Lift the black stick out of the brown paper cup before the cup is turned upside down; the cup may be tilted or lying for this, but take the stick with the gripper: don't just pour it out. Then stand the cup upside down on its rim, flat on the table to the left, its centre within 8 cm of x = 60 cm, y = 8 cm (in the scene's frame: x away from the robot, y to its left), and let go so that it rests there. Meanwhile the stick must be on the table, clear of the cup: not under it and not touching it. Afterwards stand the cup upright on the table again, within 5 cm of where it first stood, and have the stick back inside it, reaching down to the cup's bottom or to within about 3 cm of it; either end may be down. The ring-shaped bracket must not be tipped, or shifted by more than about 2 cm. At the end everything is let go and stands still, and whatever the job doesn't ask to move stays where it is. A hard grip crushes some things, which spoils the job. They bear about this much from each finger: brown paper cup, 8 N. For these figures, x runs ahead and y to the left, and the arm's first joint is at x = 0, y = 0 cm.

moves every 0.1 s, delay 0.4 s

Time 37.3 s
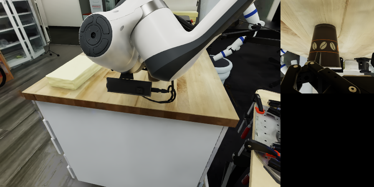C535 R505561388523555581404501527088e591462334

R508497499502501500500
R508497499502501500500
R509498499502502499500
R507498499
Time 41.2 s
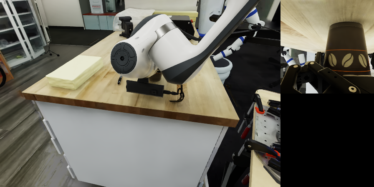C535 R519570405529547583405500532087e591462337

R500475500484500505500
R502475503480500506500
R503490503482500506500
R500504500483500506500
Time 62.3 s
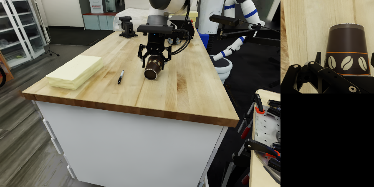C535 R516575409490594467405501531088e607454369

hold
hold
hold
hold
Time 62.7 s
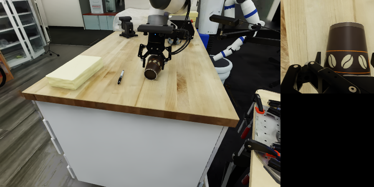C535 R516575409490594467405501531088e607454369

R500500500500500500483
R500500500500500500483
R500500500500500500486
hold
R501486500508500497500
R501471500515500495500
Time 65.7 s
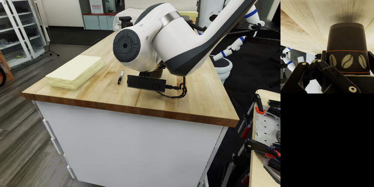C535 R519566405527551582405500532072e594459340

hold
R499497502
hold
hold
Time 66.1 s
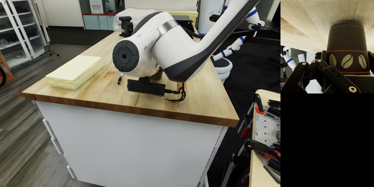C535 R520569405528547583405500532072e592461339

hold
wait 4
R500500500500500500517
R500500500500500500517
R500500500500500500514
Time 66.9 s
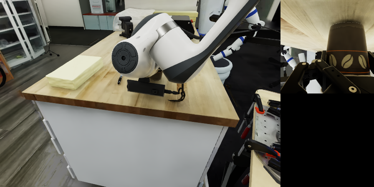C535 R519569406529547584405500532072e592461339

R500500500500500500505
R494488483
R488475465
R482473461497499501500
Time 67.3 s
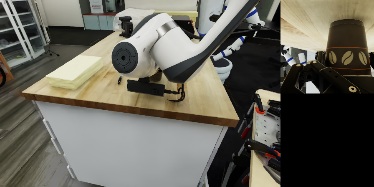C535 R519569406529547584405500532088e592461338

R480482473494497501500
R483492490493497501500
R477497491490496502500
R470500489487494503500
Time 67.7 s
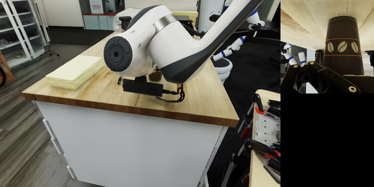C535 R515562396528547584405500532088e593461336

R477500495490496502500
R478501496490496501500
R471503490488494502500
R475500493490496503500
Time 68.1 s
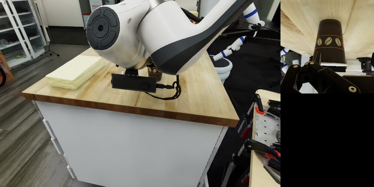C535 R506559389522558578403501526088e594459336

R479500496491497502500
R477503493490495502500
R476501494490495502500
R488500498494498501500
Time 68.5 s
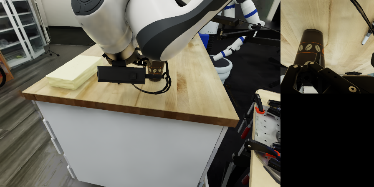C535 R495559386515571569402502519088e593460339

R490501496495498501500
R488501495495497501500
R487500498495498501500
R490500499496499501500
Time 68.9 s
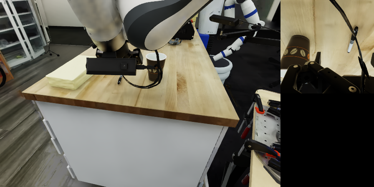C535 R486559384509579560401501513088e591462342

R492500497497499501500
R493500498497498501500
R493500499497498500500
R492500499496499501500
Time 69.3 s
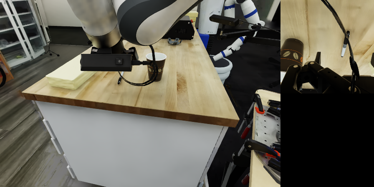C535 R482560383506583555400501510088e590463343

R494500498497499501500
R497500499
hold
hold
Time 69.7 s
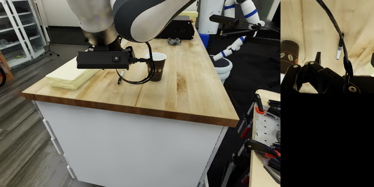C535 R479560382504586551400501507088e589464344

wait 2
R500512510500500500460
R501524518500500500460
R500529522500500500460
R500522516501500500460
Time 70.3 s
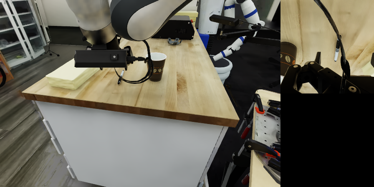C535 R478560381503587550400500507088e588465345

R500514510501500500464
R500513508500500500473
R500513508500500501483
R499507505500500501492
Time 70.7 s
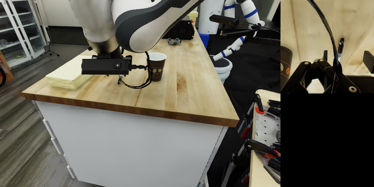C535 R478569388504587549400501507062e586467347

R500505502
R500505502
R500507503
R499507504
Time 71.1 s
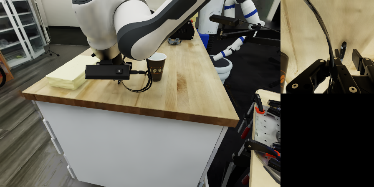C535 R478575391504587549400500507030e585470348

R499506503
R499507503
R499504502
R499501502
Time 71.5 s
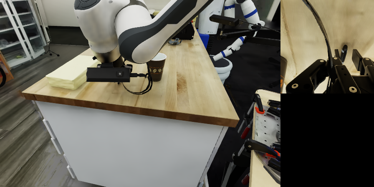C535 R478577392504587549400500507030e584470348

hold
hold
hold
hold
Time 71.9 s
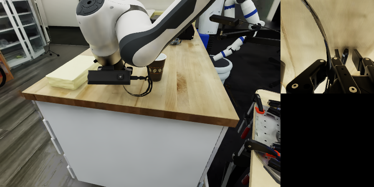C535 R478580393504587549400500507030e583471349

hold
R500500500501500500471
R500500500500500500471
R500500499500500499473
R501500500500500499483
R500500500500500500491
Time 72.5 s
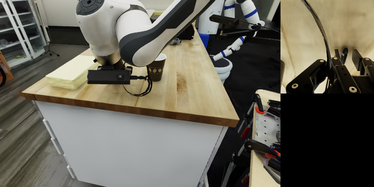C535 R478579393503587550400500507029e583471349

R500500499500500500491
R501476500499500500491
R501453500
R510439500493500500491
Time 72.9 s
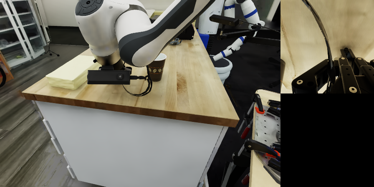C535 R478579393504586550400501507010e584471349

R518448499486500500491
R524457503482500501491
R526458503481499501491
R526458499481499501491
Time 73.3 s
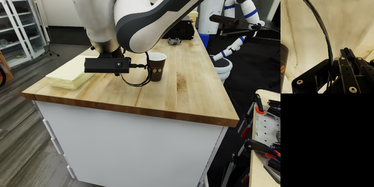C535 R478566393503587548400500507010e588466349

R525458500481500501491
R525460501480500501491
R524463500480499501491
R524472500481499501491
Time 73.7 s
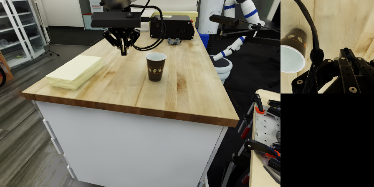C535 R488546394502597525400500507010e600455354

R524481500481499500491
R524489500481499501491
R523491501481500501491
R514494500489500501491
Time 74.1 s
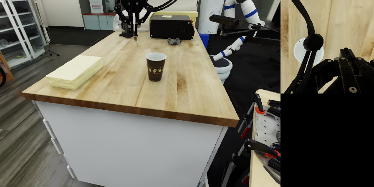C535 R498530394500600496400500507010e610449357

R512495499491500501491
R513495497489500500491
R517494502487500500491
R509496503493499501491
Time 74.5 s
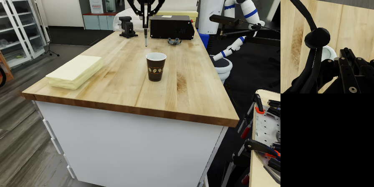C535 R508525396498595468400500507010e615447362

R504498498496499501491
R506498497495500500491
R510497501493500500491
R509497502494500500491
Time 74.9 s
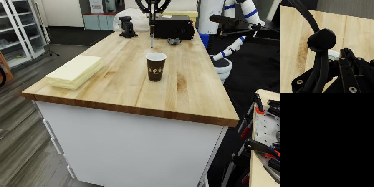C535 R513523396497589455400500507010e616447364

R506497500495500500491
R506497500495499500491
R506497501495499500491
R503499500
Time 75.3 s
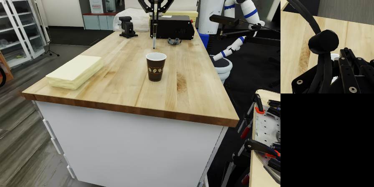C535 R516522395497586449400500507010e616447365

hold
hold
hold
hold
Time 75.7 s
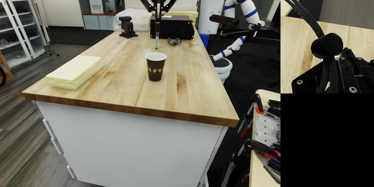C535 R518521395497582443400501506010e616448367

hold
R501515500
R501530500
R500534500
R499531500
R499528500
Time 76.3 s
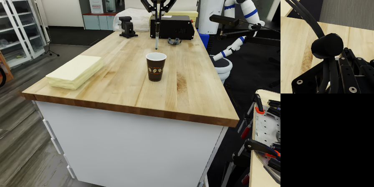C535 R518522395497582443400501506010e616448367

R499526500
R498523500
R498517500
R499517499
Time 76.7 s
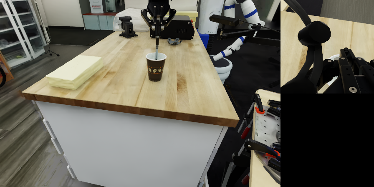C535 R518534395498582443400501506010e615449368

R499515499
R499511499
R499508500
R499508500
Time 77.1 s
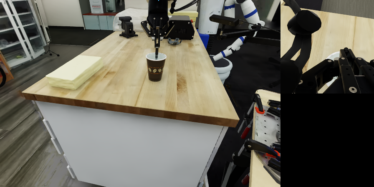C535 R518544395498582443400501506010e613450369

R499508500
R499508499
R499508499
R499506499
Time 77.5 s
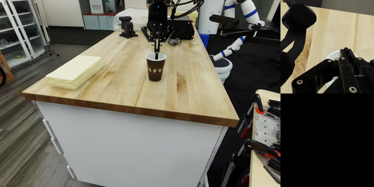C535 R518548395498582443400501506010e612451369

R499503500
hold
hold
hold
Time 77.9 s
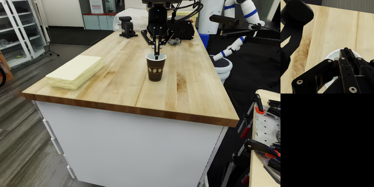C535 R518551395498582443400501506010e611451369

R499500500500500501540
R499500500500500500540
R500500499500501500540
R500500499500500500540
R500484506500500500540
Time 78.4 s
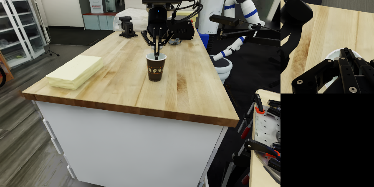C535 R518551395497582443400501506011e611452370

R501468514500500500540
R503456515500500500540
R503458511500500499532
R501462507500500499523
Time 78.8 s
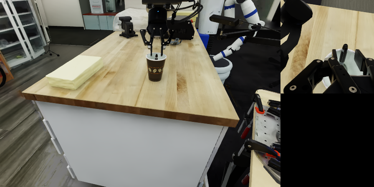C535 R518551396497582443400501506042e612451370

R500461508500500499514
R502477506500500499505
R502494502
R500505500
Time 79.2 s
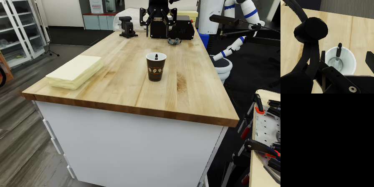C535 R518534400496582443400500507078e614450370

R499502501
hold
hold
hold
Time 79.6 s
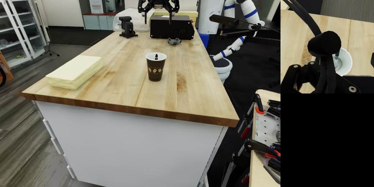C535 R518526402497582442400501507088e614450370

hold
hold
hold
hold
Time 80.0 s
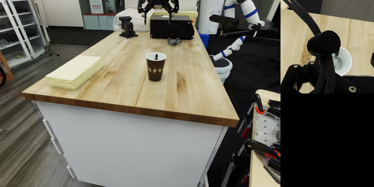C535 R518526402497582443400501506088e614451370

hold
hold
hold
hold
